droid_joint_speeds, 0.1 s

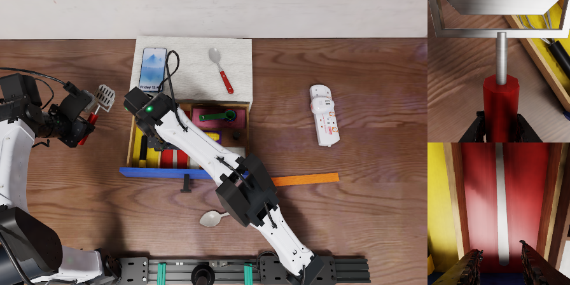R joints 47 138 127 -75 3 45, 344 92 77, 8 0 -100, 1 -100 0, 30. L joints 17 98 80 -57 22 51, 368 307 152, 34 -25 -91, -59 -81 1, 20. Camera 75 -21 866, 32 -1 -95, -1 -100 1

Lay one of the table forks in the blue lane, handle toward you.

[-0.01, 0.10, -0.18, 0.20, -0.06, 0.00, 0.68, 0.00, 0.00, 0.00, 0.00, 0.00, 0.00, 1.00]
